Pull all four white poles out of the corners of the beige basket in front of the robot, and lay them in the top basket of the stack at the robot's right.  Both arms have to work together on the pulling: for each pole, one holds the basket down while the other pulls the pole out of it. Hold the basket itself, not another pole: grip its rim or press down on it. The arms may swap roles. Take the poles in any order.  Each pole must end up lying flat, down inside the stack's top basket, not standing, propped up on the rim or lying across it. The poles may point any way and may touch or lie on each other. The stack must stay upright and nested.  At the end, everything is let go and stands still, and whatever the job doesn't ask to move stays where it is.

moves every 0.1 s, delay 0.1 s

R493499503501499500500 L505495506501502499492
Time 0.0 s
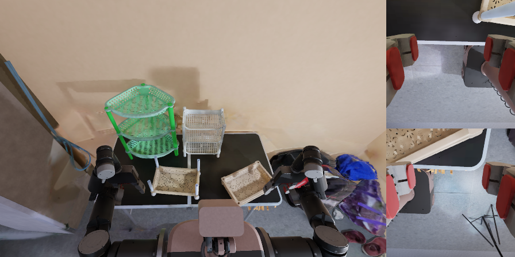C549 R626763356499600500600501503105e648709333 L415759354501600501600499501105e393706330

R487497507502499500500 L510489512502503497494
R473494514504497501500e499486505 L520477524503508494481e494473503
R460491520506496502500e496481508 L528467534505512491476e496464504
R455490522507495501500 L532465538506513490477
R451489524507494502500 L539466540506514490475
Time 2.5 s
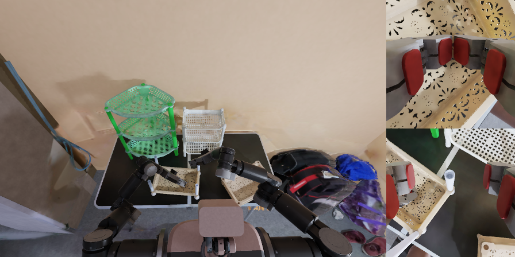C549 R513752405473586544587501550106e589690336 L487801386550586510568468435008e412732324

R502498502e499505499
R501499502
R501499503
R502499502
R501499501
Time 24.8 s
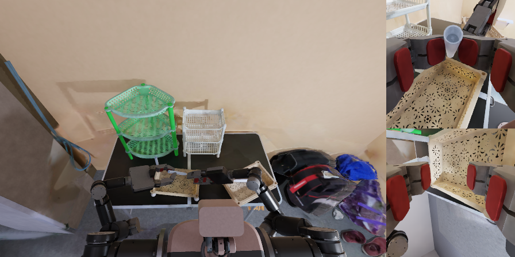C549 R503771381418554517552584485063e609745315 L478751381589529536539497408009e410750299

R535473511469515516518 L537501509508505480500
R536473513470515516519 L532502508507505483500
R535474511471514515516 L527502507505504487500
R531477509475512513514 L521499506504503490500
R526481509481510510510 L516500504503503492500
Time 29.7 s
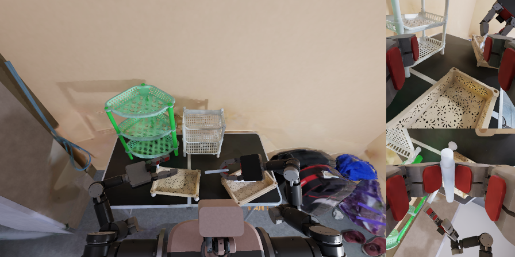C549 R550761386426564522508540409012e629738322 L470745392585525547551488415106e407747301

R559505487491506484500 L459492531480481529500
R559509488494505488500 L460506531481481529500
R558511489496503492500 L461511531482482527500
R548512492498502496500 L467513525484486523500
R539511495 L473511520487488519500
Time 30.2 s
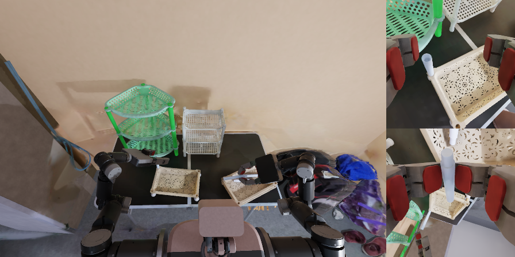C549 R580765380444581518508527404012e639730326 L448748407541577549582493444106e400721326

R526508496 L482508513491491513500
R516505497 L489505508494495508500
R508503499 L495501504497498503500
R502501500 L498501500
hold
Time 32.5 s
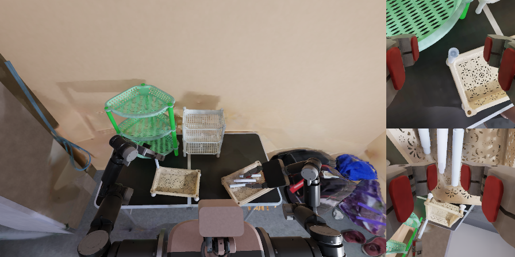C549 R589773378444581517508526404039e643735320 L440752412521589541589501454106e404706334

R441496507503496503500
R435504506503496503500
R434505505503496503496
R435505505503496503488
R435505504502496503500
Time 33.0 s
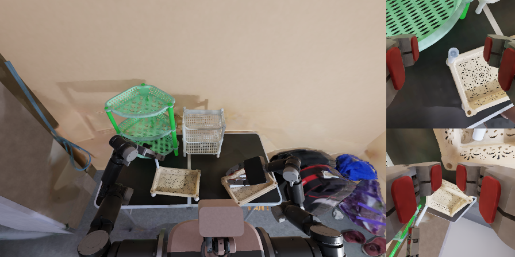C549 R557770382439577518513533406023e629736324 L440752412521589541589501454106e404706334

R436506504502496503500e463504500
R436505505503496503496e464503499
R435505505502497503489
R436506504502496503495
R435507506502496503500
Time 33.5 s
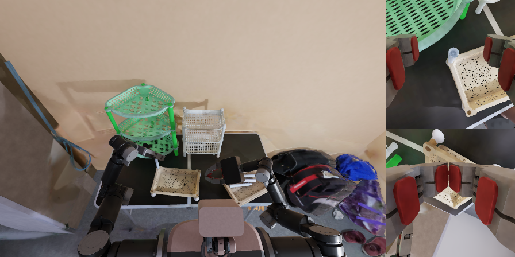C549 R522773384433572518517538409012e611736325 L440752412521589541589501454106e404706334

R437509507502497502500
R437513509
R438515511501499502500e477477510
R448526510e483476510
R459536511
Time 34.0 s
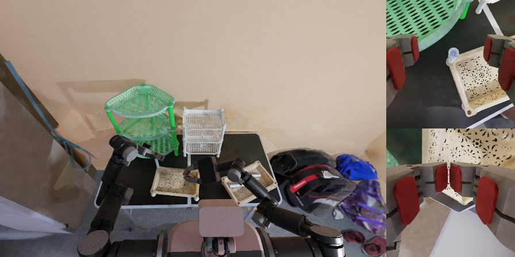C549 R488780389429569517518541411013e596729326 L440752412521589541589501454106e404706334

R477538506
R493540501
R501529499e504498504
R504517497e510500505
R508512499
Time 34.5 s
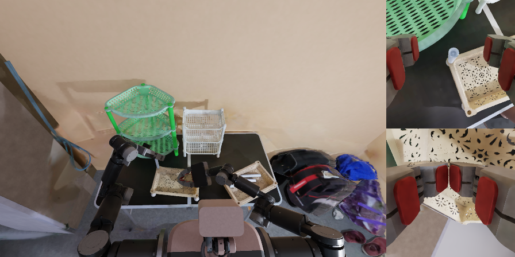C549 R480798391430569517519541411013e592724328 L440752412521589541589501454106e404706334

R506509499
R505507499
R505507498
R503505499e504499503
R502503500e502496504
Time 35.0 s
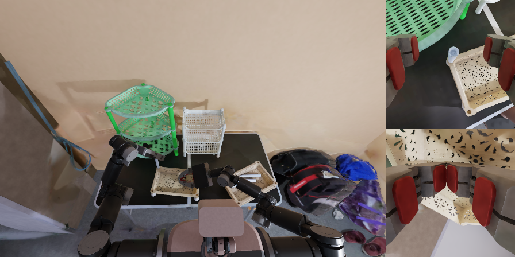C549 R480800390429568517518541411013e595727328 L440752412521589541589501454106e404706334

R503503500
R501502500
R501502500
R502502500
R502502500
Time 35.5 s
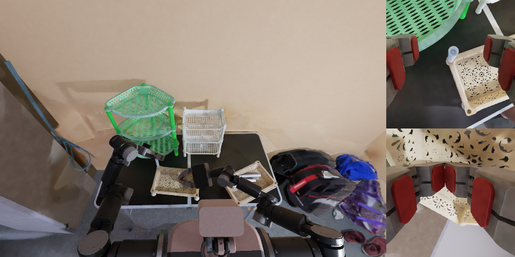C549 R480800390429568517518541411013e595726328 L440752412521589541589501454106e404707334

R501502500
R501502500 L501504500500500500491
R502502500 L501509500500500500491
R502502499 L502519500500500500472
R501502499 L503526499500500500472
R501502500 L501530498500500501479
R502502500 L500532498500500501482
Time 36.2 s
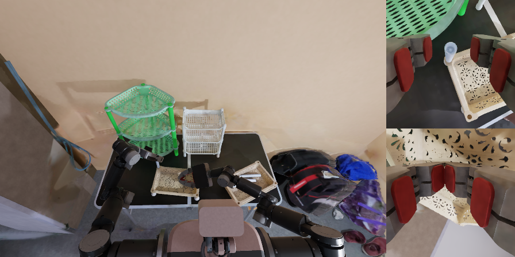C549 R481800390429568517518542411013e595726328 L442760412521588542589500454055e404713332

R501502500 L500524498499500500495
L500515498499500500495
R501501500 L500507500500500500486
R502501500 L500503500500500500484
R502502499 L500501500500500500490
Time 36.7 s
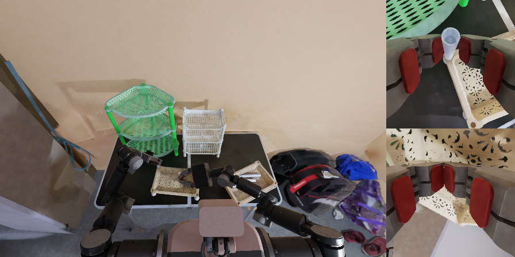C549 R481800391429568517518541411013e595726328 L442769412521589541589501454026e404719329

R501502499 L500501500500500500493
R501502500 L500501500500500500496
R501502500 L500501501500500500493
hold
R502502500 L501501501
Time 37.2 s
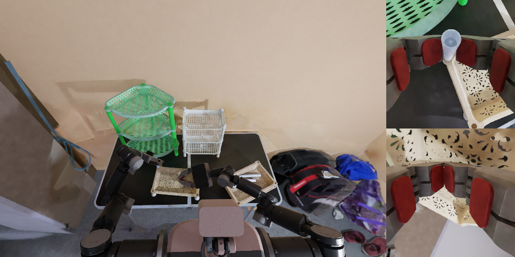C549 R481800390429568517518542411013e595726328 L442770412521589541589500454009e404720329

R502502500 L501498500
L500494500
L499487500
L500481500
R501502500 L500474502
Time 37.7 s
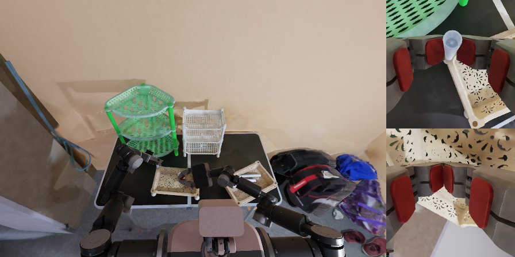C549 R480800390429568517518542411013e595726328 L441766412520589541589501454009e404717330

L500471501
R498497500 L512470496505504494500
R496493501 L522470491509507489500
R505484499 L533484485513511484500
R512474496 L541497481516515480500
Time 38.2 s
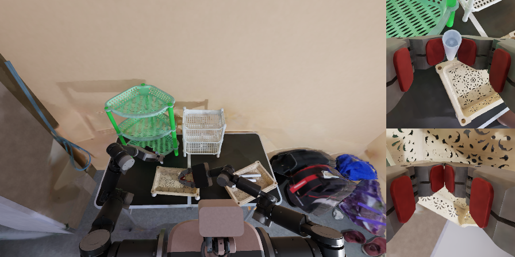C549 R481799390430569517519541411013e596726329 L450751409535581548584495447010e403718328

R522462496501499502515 L541505478516515479500
R532456496501499503514 L540506478516514478500
R537454498502499508524 L540506478515515477500
R543458500504498512525 L540507478515515478500
R546463500503498512527 L540505479515514478500
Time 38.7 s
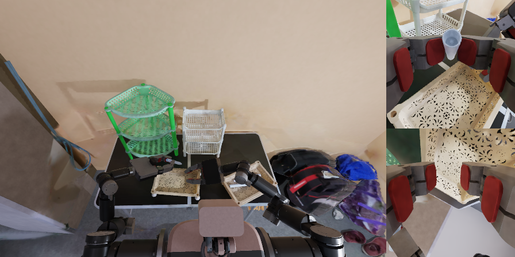C549 R497778388424563516517544412046e614731329 L473750399575541551560489421010e404746304

R547463501503498513523 L539504480515514477500
R546464502503498513527 L537503482514513479500
R546464501503499513520 L536503483512512481500
R539470502502499511520 L529501487509510485500
R531477501501499508513 L523501491507507489500
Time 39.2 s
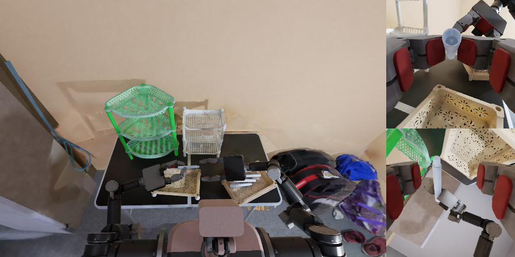C549 R521758388410541515510553415095e638736322 L493752390594496535535497406010e411752297

R520485501501500505508 L516499495505505492500
R512490502501500504506 L509500497502503495500
R506496500 L503499499
hold
hold
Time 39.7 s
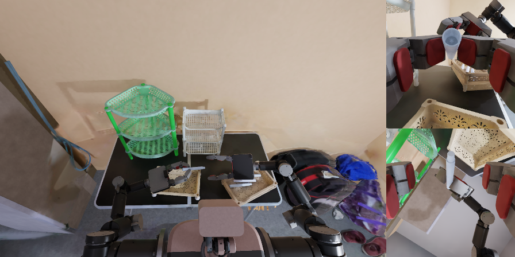C549 R528751389407533515506555416106e644736320 L499752387595484528528500404010e413748305

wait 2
R496501500500501499491
R493502501500501498491
R486504501501502497473
R480506501501504496477
R478507502501502498484
